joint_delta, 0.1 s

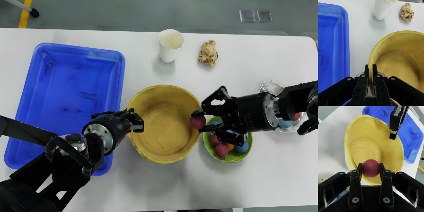R joints 55 -13 11 88 3 -17 -37, 288 57 195, 6 62 -78, 77 47 43, 38. L joints -5 39 -48 -104 -80 24 -21, 320 229 142, 54 -31 -78, -17 -95 26, 9. Camera 158 198 714, 30 -8 -95, -1 -100 8

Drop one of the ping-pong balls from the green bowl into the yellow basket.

R536602473350548566518496 L500500500500500500500491
